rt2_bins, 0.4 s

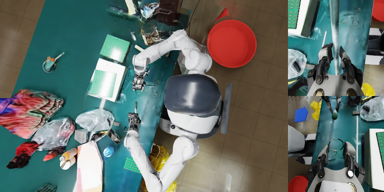R 333 -54 206, -6 80 -60, 99 -3 -14, 47. L 324 136 159, 6 -74 -67, -100 -9 0, 18. Camera 263 71 1505, 2 -7 -100, -99 -17 0

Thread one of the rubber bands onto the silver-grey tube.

0 132 151 143 140 130 127 162 128 128 128 128 128 128 255
